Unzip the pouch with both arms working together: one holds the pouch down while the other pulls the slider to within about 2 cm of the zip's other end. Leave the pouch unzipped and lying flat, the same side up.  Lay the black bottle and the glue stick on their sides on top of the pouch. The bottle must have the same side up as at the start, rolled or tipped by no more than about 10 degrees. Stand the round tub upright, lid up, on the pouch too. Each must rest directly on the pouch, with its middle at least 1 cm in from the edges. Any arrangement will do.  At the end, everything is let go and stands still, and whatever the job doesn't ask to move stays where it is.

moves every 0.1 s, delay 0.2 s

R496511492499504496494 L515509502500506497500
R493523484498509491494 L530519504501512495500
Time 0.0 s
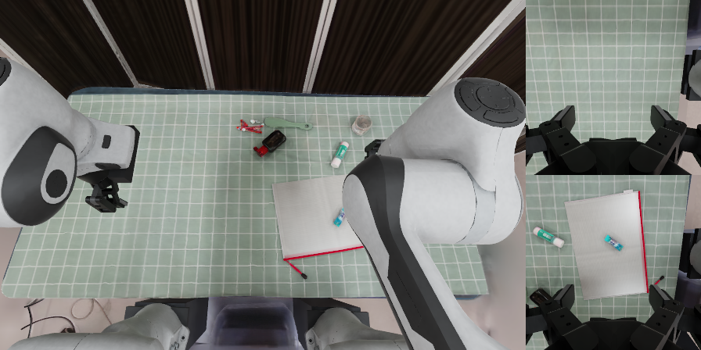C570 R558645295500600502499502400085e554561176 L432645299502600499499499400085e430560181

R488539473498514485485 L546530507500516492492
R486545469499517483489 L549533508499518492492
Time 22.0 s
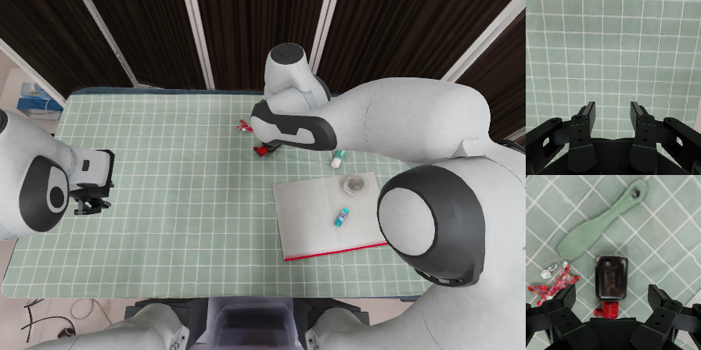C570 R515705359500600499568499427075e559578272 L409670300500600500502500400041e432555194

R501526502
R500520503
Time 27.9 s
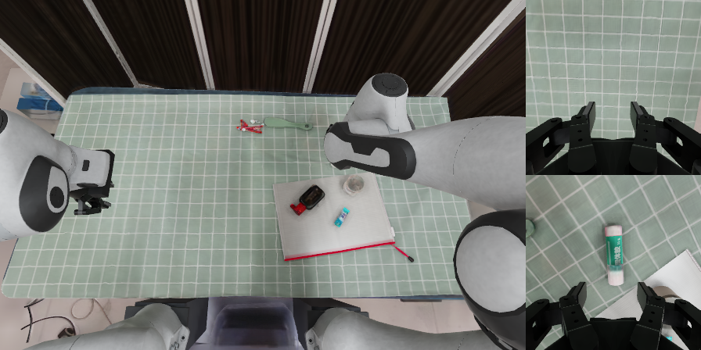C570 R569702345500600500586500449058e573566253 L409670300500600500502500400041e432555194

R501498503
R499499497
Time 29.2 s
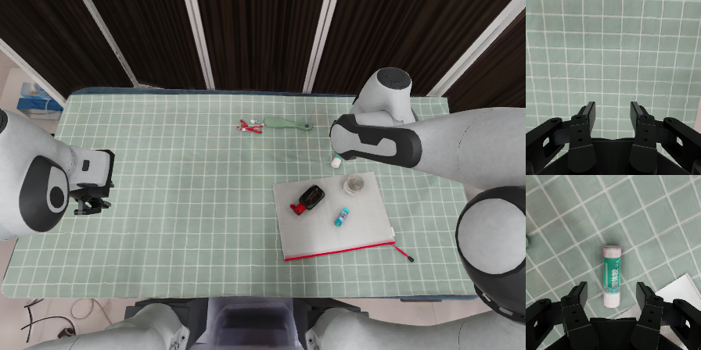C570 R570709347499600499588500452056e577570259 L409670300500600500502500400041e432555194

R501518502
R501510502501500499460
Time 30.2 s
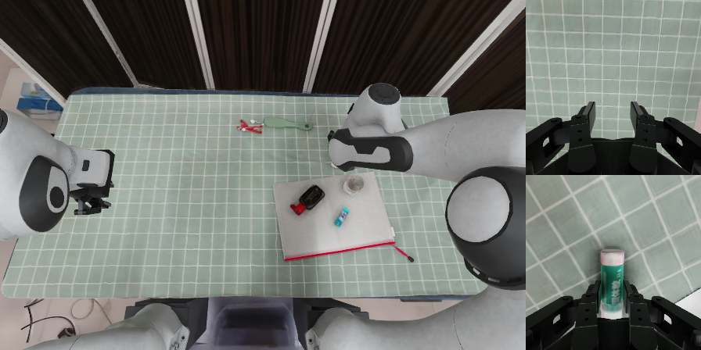C570 R570716347500600500588500452024e578574263 L409670300500600500502500400041e432555194

R500461498
R499467498
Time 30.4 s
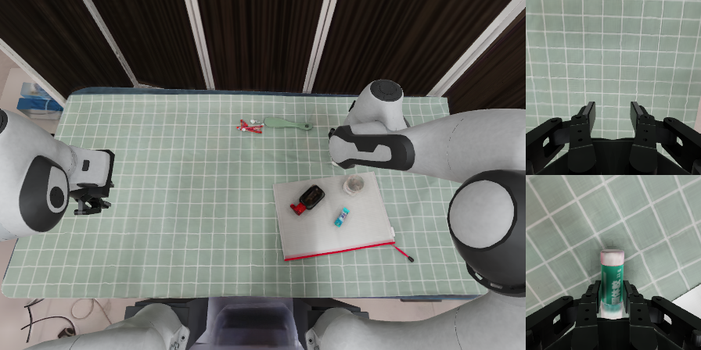C570 R570712348500600500588500452024e577572261 L409670300500600500502500400041e432555194

R499475498
R500489499
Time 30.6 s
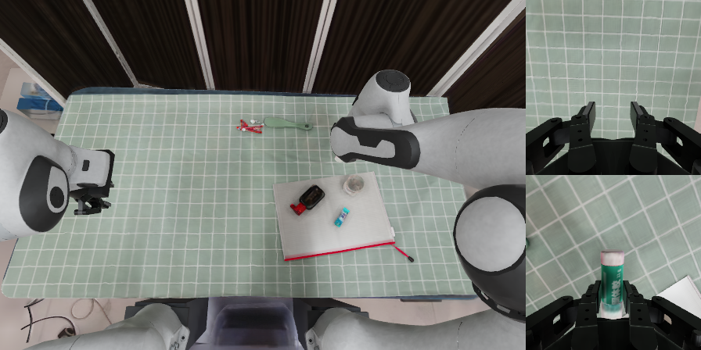C570 R570702347500600500588500452024e575568256 L409670300500600500502500400041e432555194

R501497499
hold
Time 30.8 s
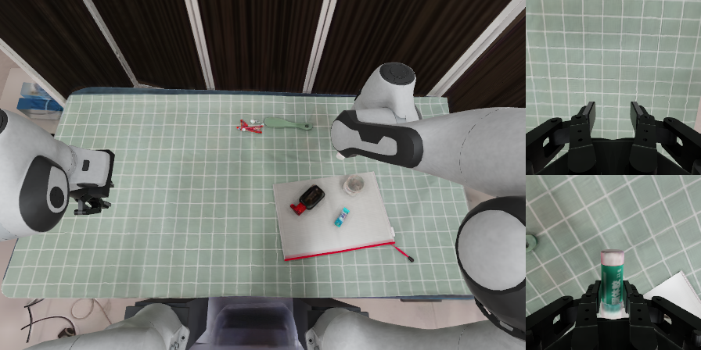C570 R570699347500600500588500452024e574566254 L409670300500600500502500400041e432555194

hold
hold
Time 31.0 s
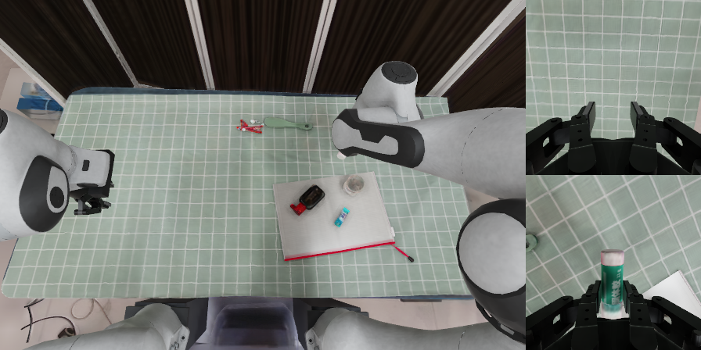C570 R570699347500600500588500452024e574566254 L409670300500600500502500400041e432555194

hold
R504500488
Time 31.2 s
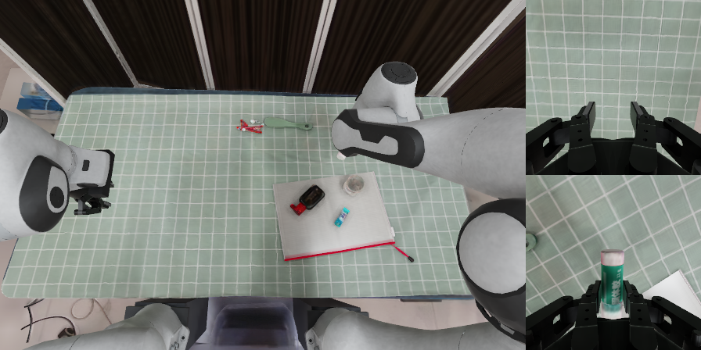C570 R570699347500600500588500452024e574566254 L409670300500600500502500400041e432555194

R508499476
R514498457
R515497448
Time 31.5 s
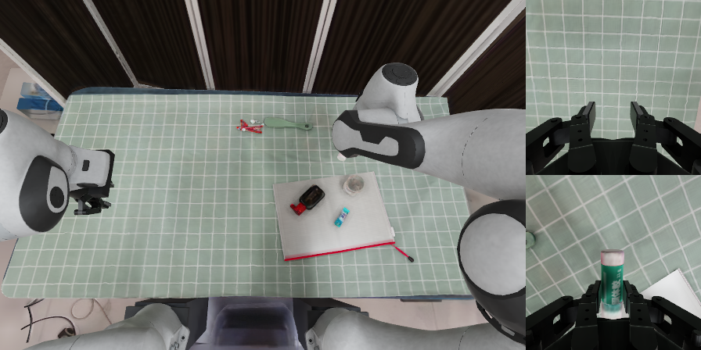C570 R571700344500600500588500452024e573565252 L409670300500600500502500400041e432555194

R516498443
R517498443
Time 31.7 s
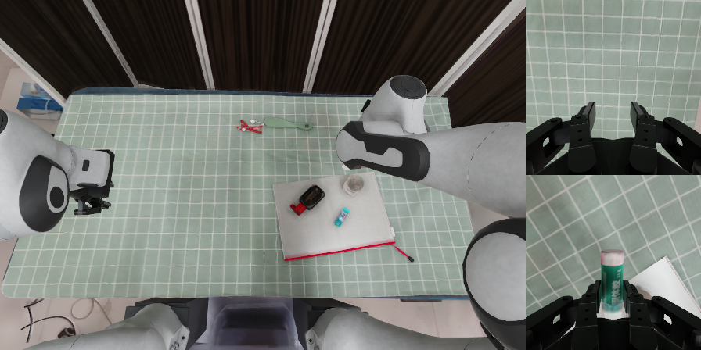C570 R574699335500600499588500452024e571561247 L409670300500600500502500400041e432555194

R517499445
R517499445
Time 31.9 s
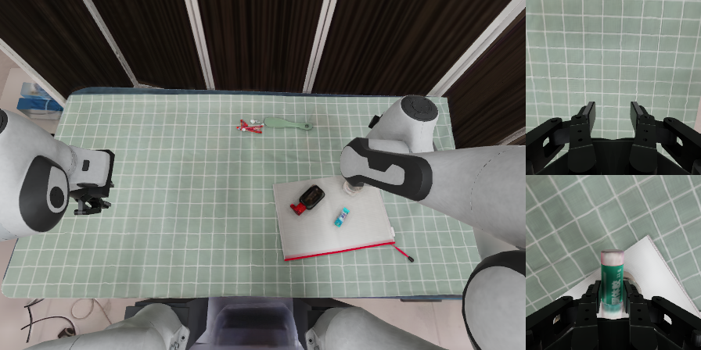C570 R578699320500600499588500452024e565557238 L409670300500600500502500400041e432555194

R513509454
R511518462
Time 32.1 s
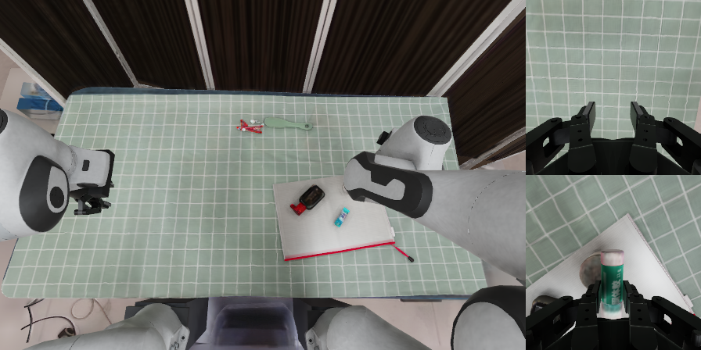C570 R582699309500600499588500452024e560555231 L409670300500600500502500400041e432555194

R507528478
R506530487
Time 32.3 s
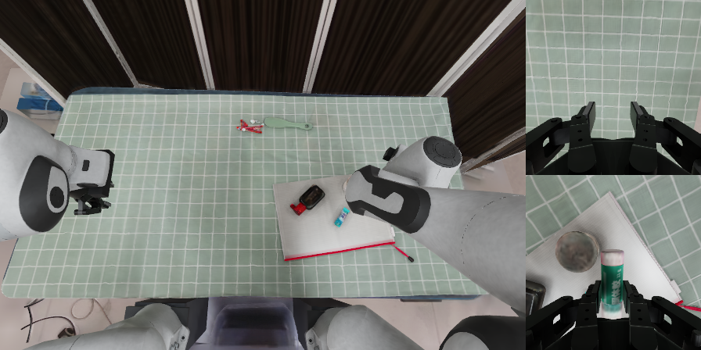C570 R583702300500600500588500452024e559554230 L409670300500600500502500400041e432555194

R503526497
R502522499
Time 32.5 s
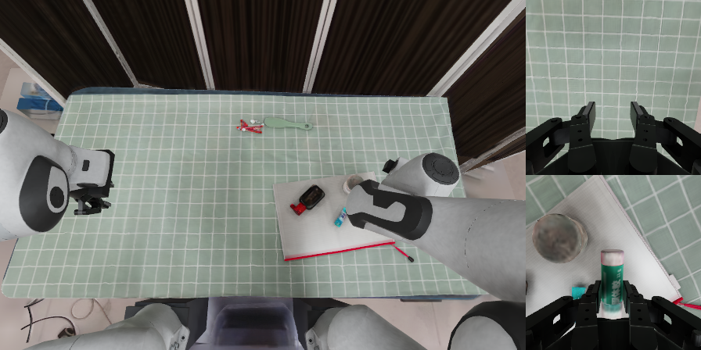C570 R584708297500600500588500452024e564555233 L409670300500600500502500400041e432555194

R501513501
R501508501
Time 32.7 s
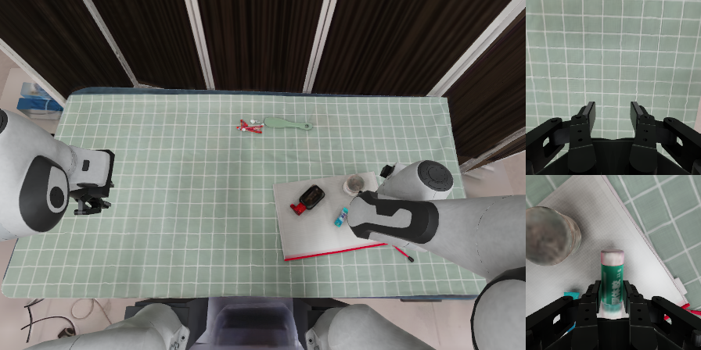C570 R585713297499600500588501452024e569557237 L409670300500600500502500400041e432555194

R500503501500500499526
R500502501500500499526
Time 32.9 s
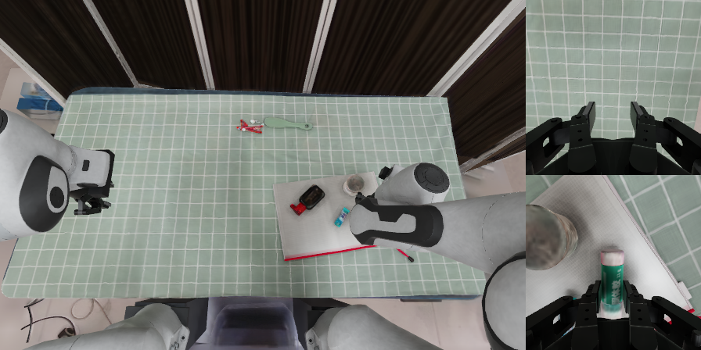C570 R585715297499600500588501452024e571558238 L409670300500600500502500400041e432555194

R500501500500501500526
R500501500500501500517
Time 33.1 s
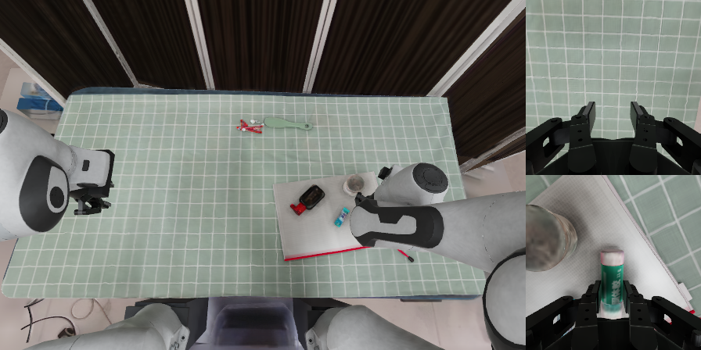C570 R585715297500600500588500452032e572558239 L409670300500600500502500400041e432555194

R500500500500500500508
hold
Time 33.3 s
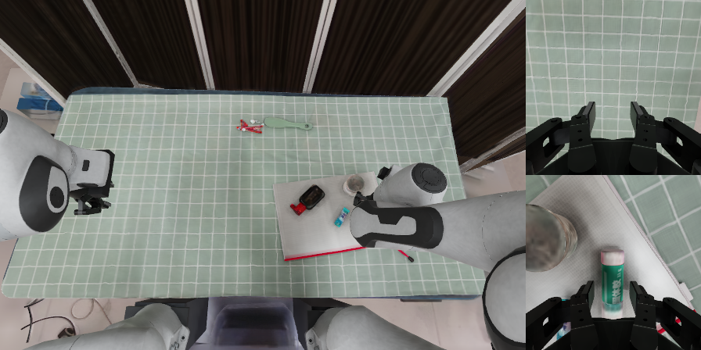C570 R585715297500600500587500451050e572558239 L409670300500600500502500400041e432555194

hold
hold
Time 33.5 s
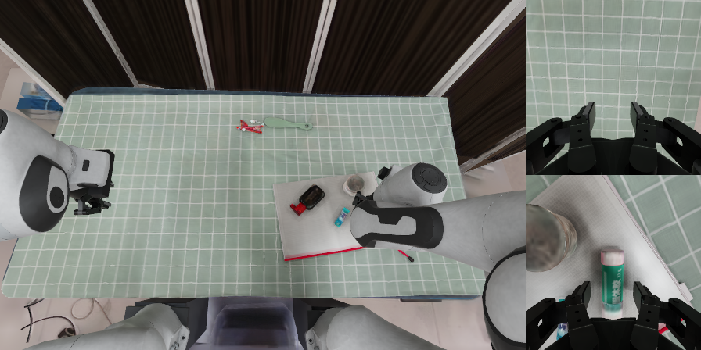C570 R585715297500600500588500452050e572558239 L409670300500600500502500400041e432555194

R500489500
R500478500
R502461499
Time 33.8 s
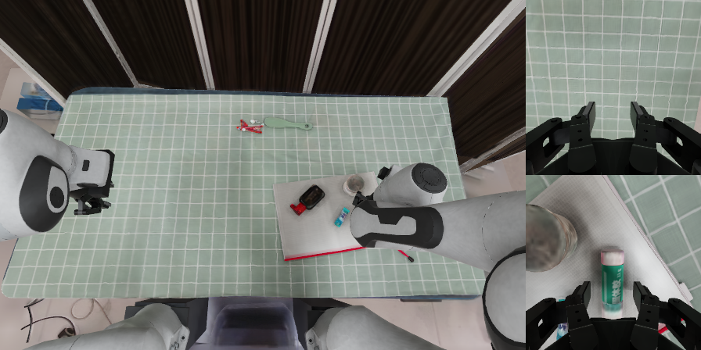C570 R585715297500600500587500451049e570558237 L409670300500600500502500400041e432555194

R503453498
R517455502
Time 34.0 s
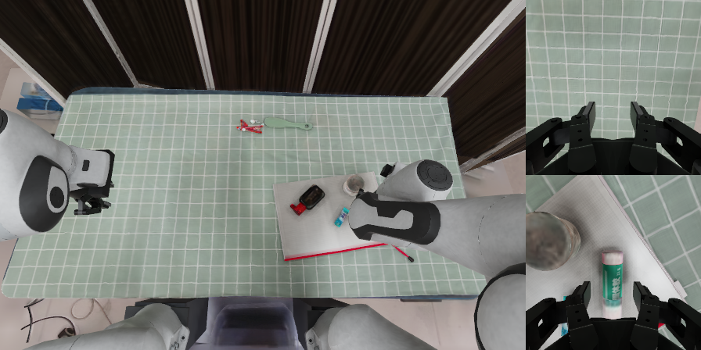C570 R586707298500600500587500451049e562555232 L409670300500600500502500400041e432555194

R532462505
R549476509
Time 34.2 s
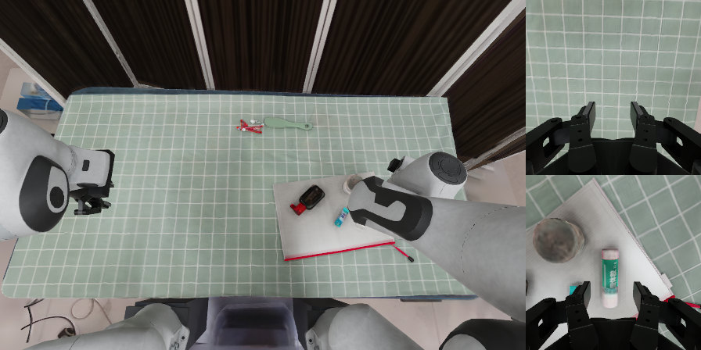C570 R587699298501600501588499452049e555553226 L409670300500600500502500400041e432555194

R556483511
R556486512
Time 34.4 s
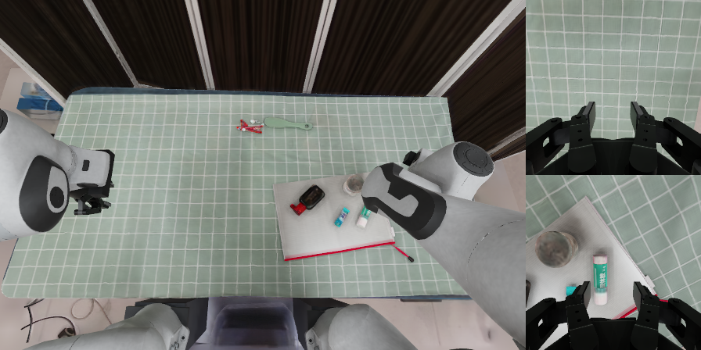C570 R598691300500600501587500451049e553553223 L409670300500600500502500400041e432555194

R555486513
R555484512
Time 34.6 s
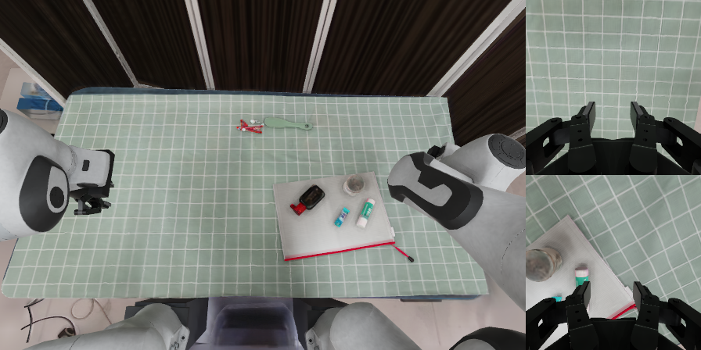C570 R610688302500600501587500451049e558553225 L409670300500600500502500400041e432555194

R556484512
R555485512
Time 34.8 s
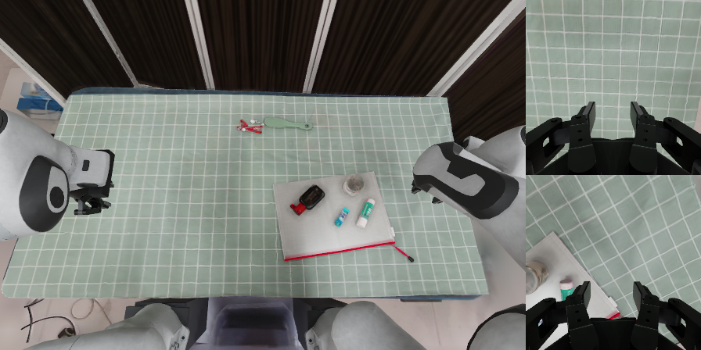C570 R621685304501600501587500451049e564554227 L409670300500600500502500400041e432555194

R555485512
R544488510
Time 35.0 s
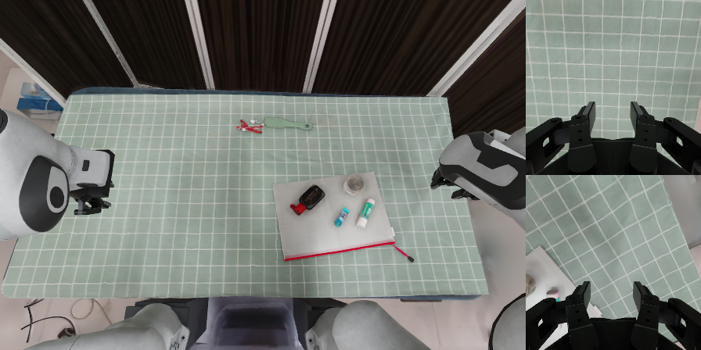C570 R633681306500600501587500451049e570555229 L409670300500600500502500400041e432555194

R535490508
R516495504
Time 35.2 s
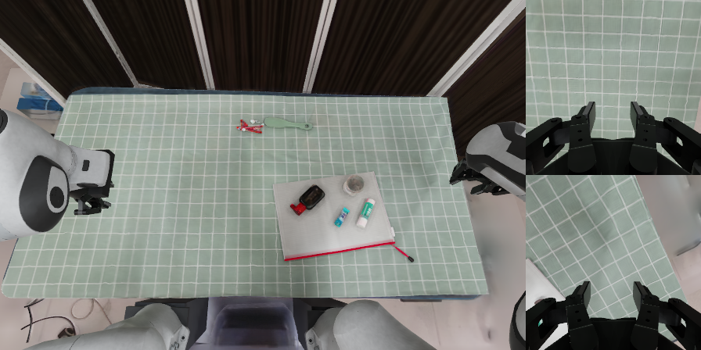C570 R641679308500600501587500451049e574556230 L409670300500600500502500400041e432555194

R504498501
R497500499
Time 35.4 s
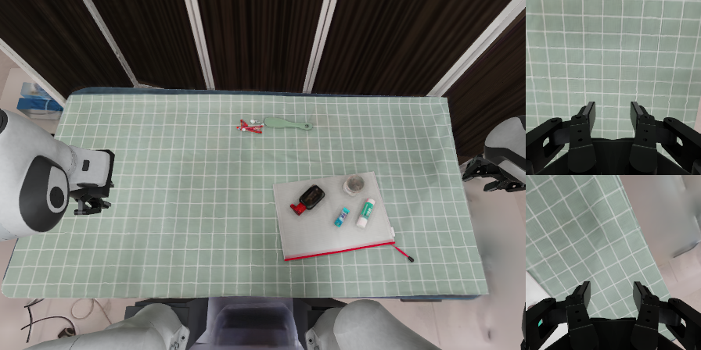C570 R649677310500600500587500451049e578558232 L409670300500600500502500400041e432555194

hold
hold
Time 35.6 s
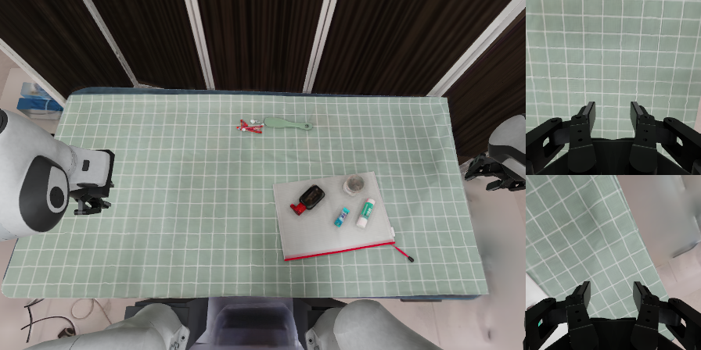C570 R648678310500600500588500452049e578558232 L409670300500600500502500400041e432555194

hold
hold
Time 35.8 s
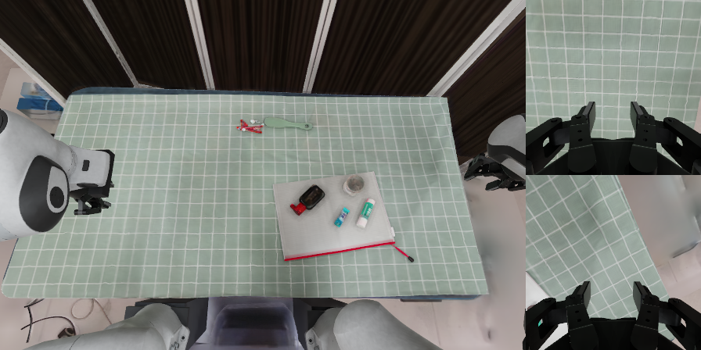C570 R648678310500600500588500452049e578558232 L409670300500600500502500400041e432555194

hold
hold
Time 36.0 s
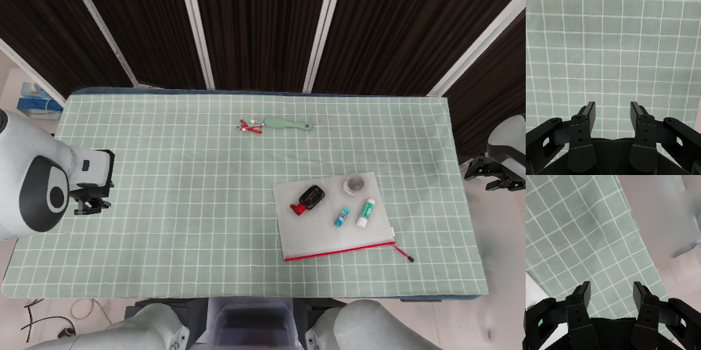C570 R648678310500600500588500452049e578558232 L409670300500600500502500400041e432555194

hold
hold
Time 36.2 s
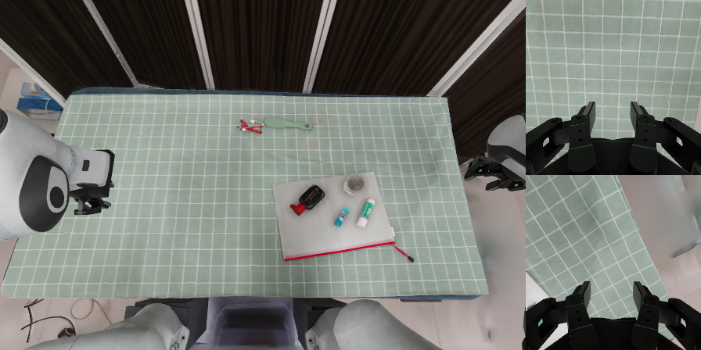C570 R648677310500600500588500452049e578558232 L409670300500600500502500400041e432555194

hold
hold
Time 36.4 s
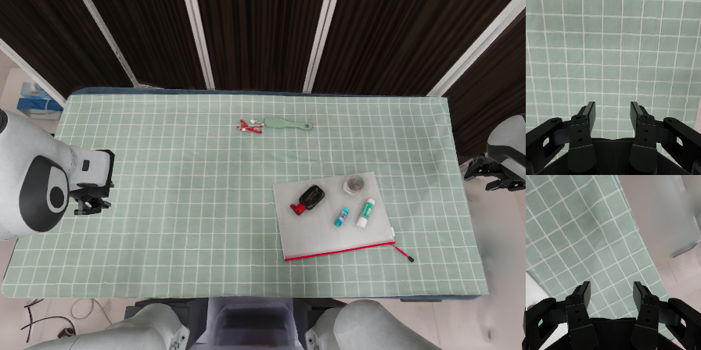C570 R648677310500600500588500452049e578558232 L409670300500600500502500400041e432555194

hold
hold
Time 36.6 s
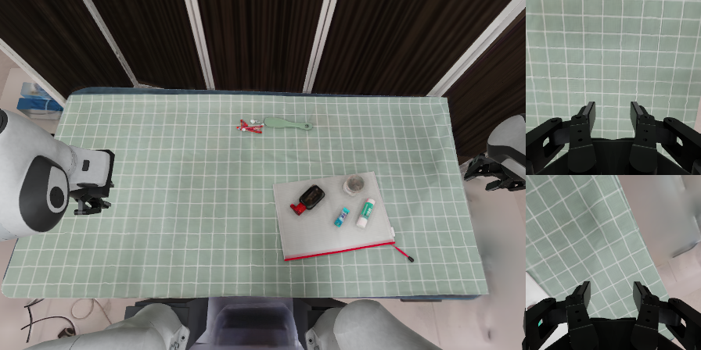C570 R648677309500600500588500452049e578558232 L409670300500600500502500400041e432555194

hold
hold
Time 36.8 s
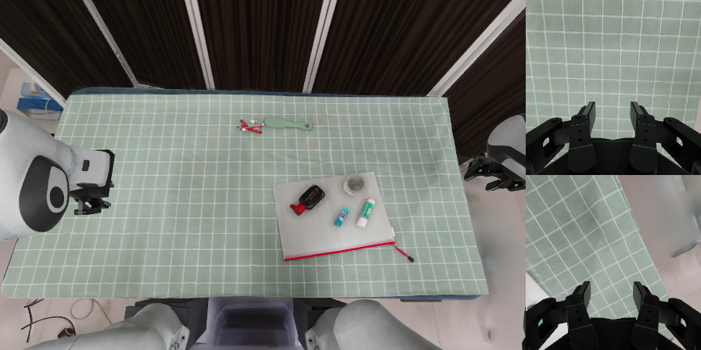C570 R648677309500600500588500452049e578558232 L409670300500600500502500400041e432555194

hold
hold
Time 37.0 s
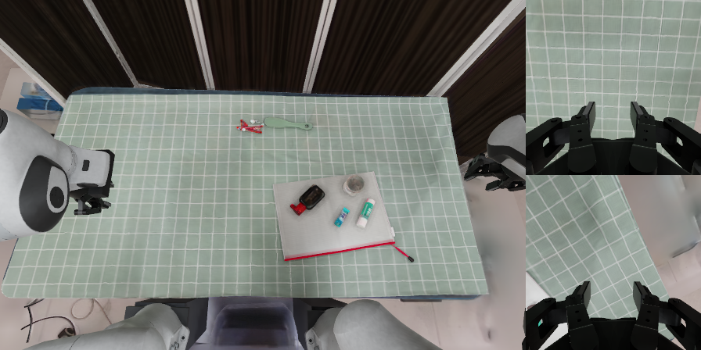C570 R648677309500600500588500452049e578558232 L409670300500600500502500400041e432555194

done
